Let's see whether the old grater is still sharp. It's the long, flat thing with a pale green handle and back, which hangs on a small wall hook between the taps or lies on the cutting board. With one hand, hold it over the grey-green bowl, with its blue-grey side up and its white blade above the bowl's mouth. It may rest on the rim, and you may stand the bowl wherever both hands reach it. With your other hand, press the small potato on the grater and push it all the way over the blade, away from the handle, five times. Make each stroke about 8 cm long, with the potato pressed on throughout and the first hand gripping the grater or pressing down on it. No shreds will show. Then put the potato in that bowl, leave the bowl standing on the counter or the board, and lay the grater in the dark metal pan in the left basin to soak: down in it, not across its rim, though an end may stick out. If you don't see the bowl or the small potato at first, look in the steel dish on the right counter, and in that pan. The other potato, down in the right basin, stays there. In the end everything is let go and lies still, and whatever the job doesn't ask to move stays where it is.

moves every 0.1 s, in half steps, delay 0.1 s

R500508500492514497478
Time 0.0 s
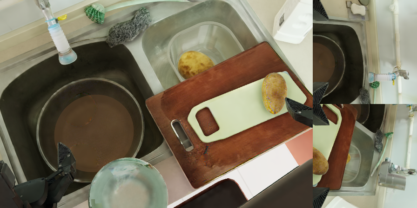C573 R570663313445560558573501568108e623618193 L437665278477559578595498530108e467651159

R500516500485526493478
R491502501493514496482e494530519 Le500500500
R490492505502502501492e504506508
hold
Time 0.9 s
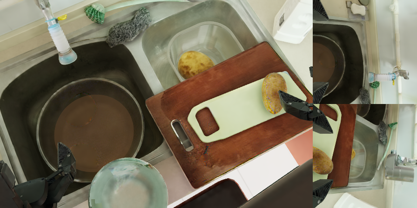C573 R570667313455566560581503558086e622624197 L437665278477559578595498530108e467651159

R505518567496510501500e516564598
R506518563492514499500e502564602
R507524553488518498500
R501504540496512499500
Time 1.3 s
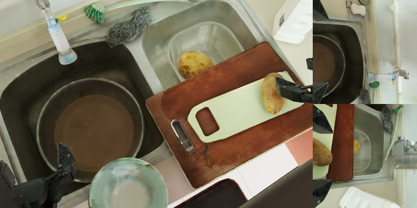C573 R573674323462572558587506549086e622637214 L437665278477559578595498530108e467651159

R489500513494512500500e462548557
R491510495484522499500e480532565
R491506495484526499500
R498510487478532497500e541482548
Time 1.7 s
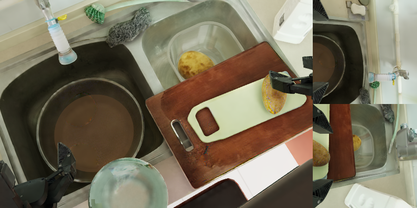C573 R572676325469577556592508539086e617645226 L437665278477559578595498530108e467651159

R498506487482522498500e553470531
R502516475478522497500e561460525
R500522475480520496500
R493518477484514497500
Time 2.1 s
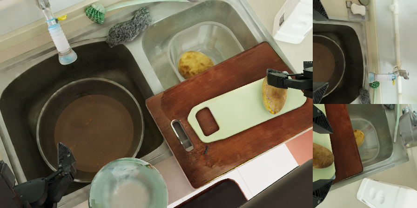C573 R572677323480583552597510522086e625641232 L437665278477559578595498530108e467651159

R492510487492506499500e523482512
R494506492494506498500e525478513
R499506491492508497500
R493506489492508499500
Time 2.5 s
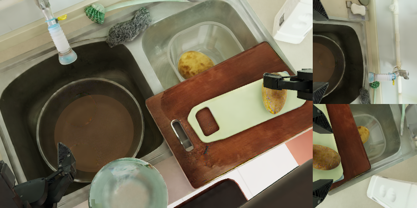C573 R571679320485587547599510514086e629638234 L437665278477559578595498530108e467651159

R495506490492510499500
R492504491492508499500e528474522
R495504496496506499500e537464523
R498504493
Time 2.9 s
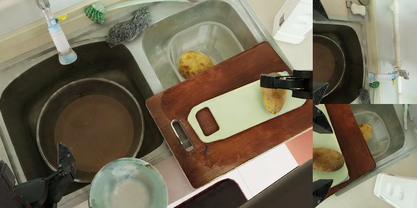C573 R570680319489589543599510506086e632636237 L437665278477559578595498530108e467651159

R497502495
hold
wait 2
R499520496
R499538491500502500500
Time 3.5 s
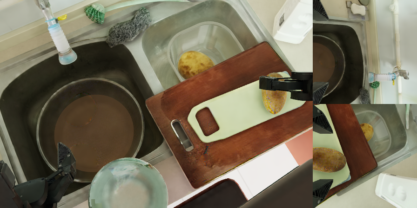C573 R570681318489589543599509506086e634633237 L437665278477559578595498530108e467651159

R499544485e501496485
R498536487498502499500e509490492
R501524490
R499520491
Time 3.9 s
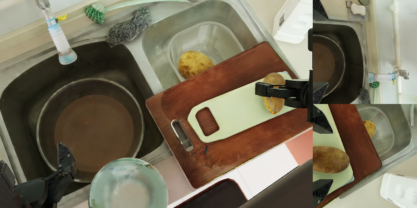C573 R570688317490589544600508504086e633633234 L437665278477559578595498530108e467651159

R501518496
R501518496498502499500
R501516496
R499512497e505496504
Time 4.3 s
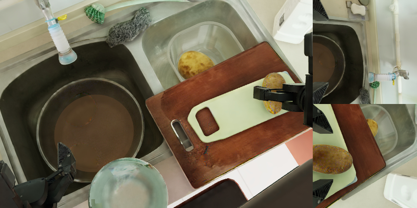C573 R570691316491590543600508504086e633634233 L437665278477559578595498530108e467651159

R499512497e507494504
R501514496
R501514496
R501508498
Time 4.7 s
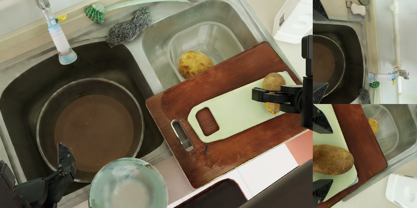C573 R569693316491590543600508504086e634633233 L437665278477559578595498530108e467651159

R501504498
hold
hold
R502502501499502497460
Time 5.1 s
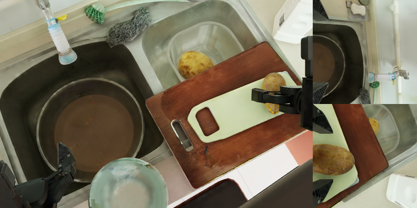C573 R569694316491590543600508504086e633633233 L437665278477559578595498530108e467651159

R500502500499502497460
R497498501500500500460
R500498500500500500460
R502500501500500500460
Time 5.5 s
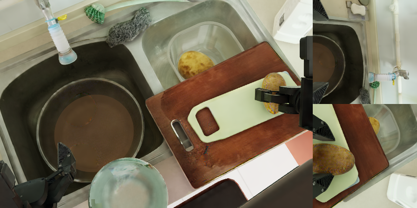C573 R569694316492590543600507503061e633634234 L437665278477559578595498530108e467651159

R500500500500500500460
hold
hold
hold
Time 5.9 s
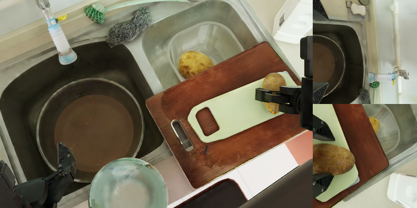C573 R570694316492590543600507503061e634633234 L437665278477559578595498530108e467651159

hold
R496478511499484502490
R492456525499468502490
R495468545502464501490
R492492550502462501490
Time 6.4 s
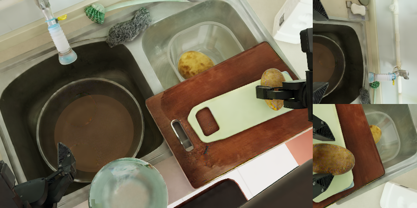C573 R568690318484590540598509518061e637629241 L437665278477559578595498530108e467651159

R490502549501462503490
R489500551501464503490
R490500549500464500490
R488500549500464500490
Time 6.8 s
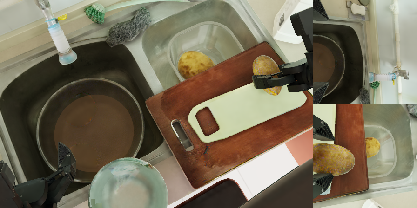C573 R564690327471590533588512545061e640623255 L437665278477559578595498530108e467651159

R488500549501464503490
R488500549501464503490
R487506544500466500490
R489510539500472500490
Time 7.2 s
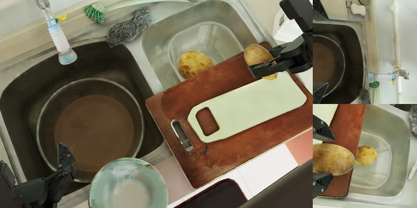C573 R561691336462589523572514568061e640616268 L437665278477559578595498530108e467651159

R494508523500484500490
R499514510500494500490
R498518506
R499518504
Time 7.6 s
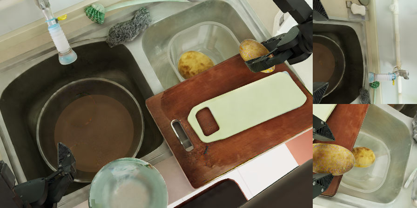C573 R560694340459589519565514575061e639612275 L437665278477559578595498530108e467651159

R497514503
R497510503500498500490
R497510503
R499508504
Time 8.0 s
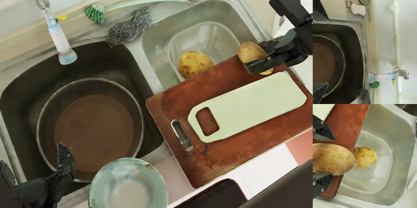C573 R560697340459590518564514575061e639612275 L437665278477559578595498530108e467651159

R499508504
R499510502
R497506501
hold
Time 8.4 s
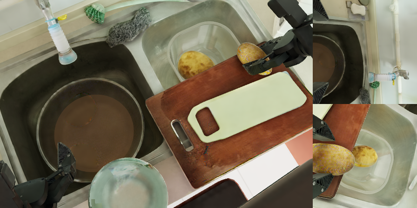C573 R560698340460590518564514575061e638613275 L437665278477559578595498530108e467651159

hold
hold
hold
R499498502501500503540 L502510488496506494460
R499498502501500503540 L504520476489512488460
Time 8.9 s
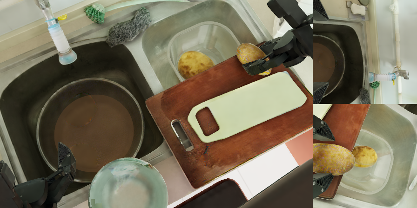C573 R560698340459589518564514575062e638613275 L437665278479559578596497528106e467651159

R503472492499496497540 L494520475489510490460
R503442486499492497526 L492514480492508491460e455482485
R500426494503490499512 L496516480492510491469e447476476
R499450478499480496505 L491524472488510492480
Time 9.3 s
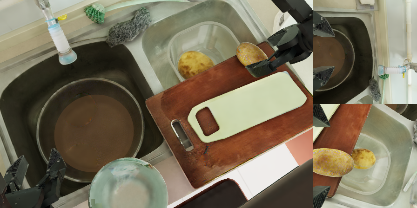C573 R560691339459590517562514578106e640608276 L439668274491565575597490520054e461650158

R496472469499470496500 L501526471487512487492
R496490463498466493500 L505524472487514487500e448468478
R493500458498464493500 L510524472487514487500e440460471
R493504458498464493500 L511528468485512487500
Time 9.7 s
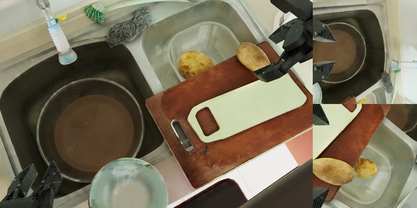C573 R559685333460591507544513589108e641599280 L441673268505572570598482511041e452645155

R492504455496464492500 L519528468485514487500
R494504456497462491500 L522526472487514487500e453458478
R494502460499462491500e493508508 L526524473488514485500e448450474
R493504460497462491500e494548498 L530532466485514487500
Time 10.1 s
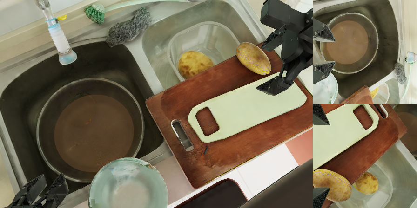C573 R558686324465594496520512597108e640589284 L445678262519576562596473503041e443638152

R475500460497464497500 L534528469485516487500
R484504467499464497500 L536528470486516485500e454456493
R488514466497464495500 L530524474488514485500e448446491
R491510476497478497500 L518522477490508492500
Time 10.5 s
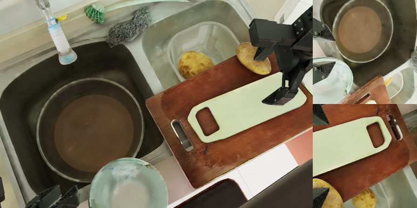C573 R557687317473595486494513599108e638596285 L452683257533579552593464495041e435630150

R490512480496482499500 L517516480492508493500
R497516484499478497500 L521516482492508491500e468464500
R496518480497480497500 L516516484492508493500e463458502
R499512485499486497500 L514514484493506496500
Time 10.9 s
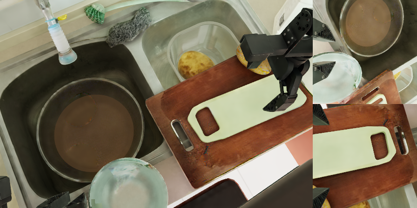C573 R556690314478596481479515597108e637601285 L456686253541579546590458492041e429624150

R496510488498488499500 L507506492
R498510487498486499500
R498512489499488497500 Le485480499
R499510489499490497500 Le483476501
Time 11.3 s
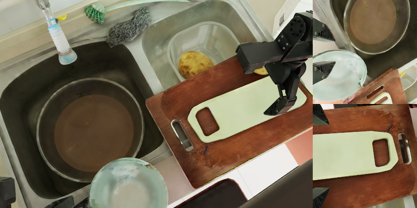C573 R555692312481596479471515594108e636603286 L457687252543579543590456491041e427622150

R498508489498490499500 L499504496
R501508492498490499500
R499510491499490497500
R500506494499494497500
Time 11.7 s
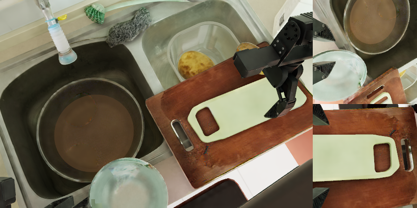C573 R555694311484596477464516592108e635604286 L457687252543579543590457491041e425620150

R498502493
hold
hold
hold
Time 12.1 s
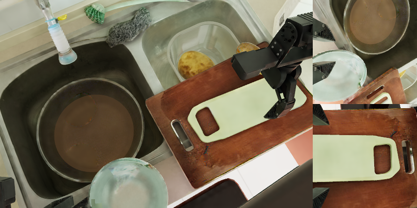C573 R555694310485596477463517591108e634605286 L457687252543579543590457491041e425619150

hold
R499524496 L508516509
R499542496 L514530515
R501544490497500501500 L514530515
R503530491 L512524515
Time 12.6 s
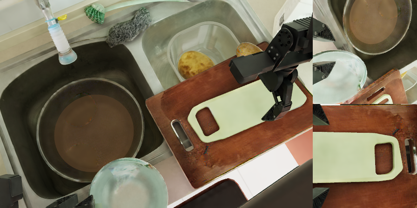C573 R555699310485596476463516591108e634608286 L459691253543580543590456491041e425621152

R505518491502500501500 L508520513
R504512493 L506518513
R504508493502500501500 L505514510
R501504496 L502506507
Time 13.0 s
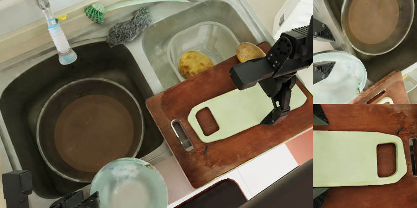C573 R555703309484596477463515592108e634609285 L460695255543580543590456491041e425623154

R501504496503500503500 L502504507
R500504500505500504500 L501506509
R503504497506500502500 L503508509
R501502498508500503500 L501508509
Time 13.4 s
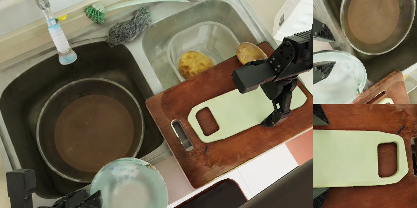C573 R555704309482597481463511592108e635607284 L462697256543580543589456491041e425625155

R501504496506498502500 L504506508
R501504496 L502504507
L500502506
L499500504
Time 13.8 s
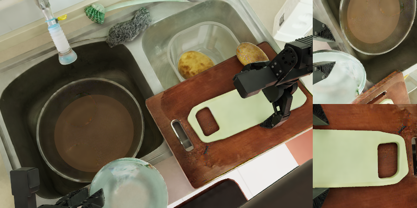C573 R555704309481597484462508592108e636606284 L462699257543580543589456491041e426626155

L497498503
L497498503
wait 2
R499500502498500499500
R499502504492502497500
R499506504500502500500
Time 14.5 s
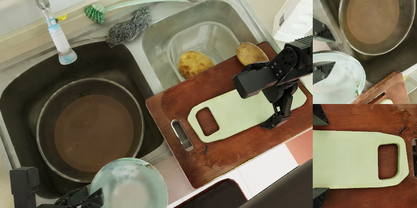C573 R555705308482597482462510592108e636606284 L462699257543580543590457491041e426626155

R499506502509500503500
R504504493
R502502494
hold
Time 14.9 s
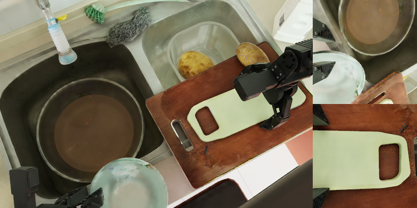C573 R555706309480597486462506592108e636606283 L462699257543579543590457491041e426626156

hold
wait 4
R502500501500500500460 L500500500501500498460
R502500501500500500460 L500500500501500498460
R501500498498500499460 L499502497498500499471
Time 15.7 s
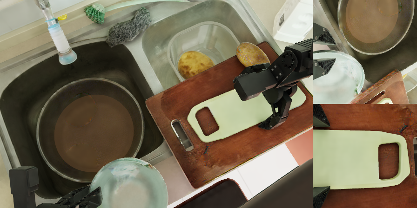C573 R555706309480597486462506592104e636606283 L462698257543579543589456491019e426626156

R501500498500500500460 L499502497498500499491
R500500500500500500460 L501502498500500500493
L503502499500500500493
L501502498498500499493
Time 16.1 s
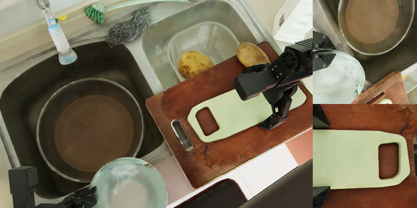C573 R555706309480597485462506592103e636606283 L462698257543579543589456491007e426626156

hold
hold
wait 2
R502480494 L508480507
R506460489 L516460514500498500493
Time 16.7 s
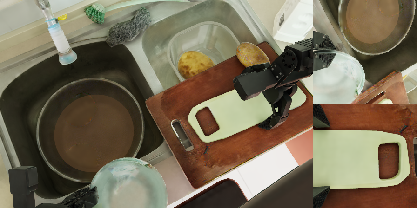C573 R556705308481597485462507592103e636605283 L462698257543580542589456492007e426626156

R494442485489508507490 L521444526503496499493
R486436480475516511490 L520446528
R481434487473516512490 L527458532502496501493
R480436489472518514490 L535470535502494501493e490510530
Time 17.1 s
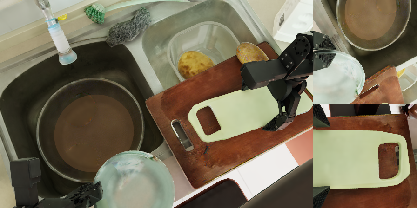C573 R554694303474593473469518593103e638597284 L466690260542580543590456496007e426629160

R480438489472518514490 L543478536501496498493e491512533
R482440490473518512490 L540482532500496500493
R479442489473518512490 L544484538501494498493
R479446489473518512490 L546490539501494498493
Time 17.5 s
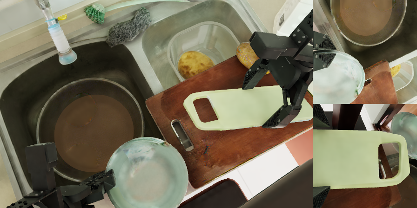C573 R549681299461582458479536591103e639591285 L473687266539581543590457500007e426633167

R475452492472518514490 L550492540501494496493
R475456494472518514490 L550492540501494496493
R473460493470518513490 L548492539499494497493
R472462495470516513490 L548492539499494497493
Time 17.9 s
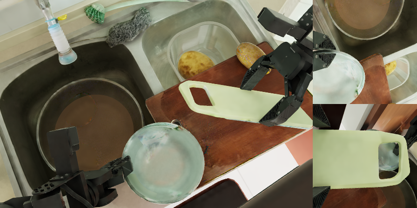C573 R544671296447567448486554583103e639589285 L483687274537581545590456505007e430640174

R467466497470518513490 L550492540501494498493
R464468501470518513490 L550492540501492498493
R465470499470518515490 L548492539499492496493
R465468499470518515490 L546492539499494497493
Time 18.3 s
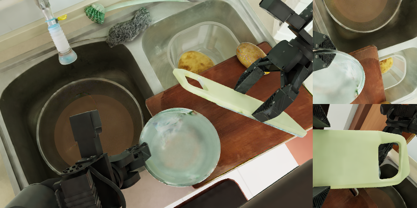C573 R538665295434548442490571570103e638595285 L492687281535582546589456511007e436647183

R467470497470518513490e497540491 L545494536499494497493
R467470497470518513490e498542489 L547496535501494498493
R467470497470518515490 L541500535501494498493
R469472498470518513490 L540498532499496497493
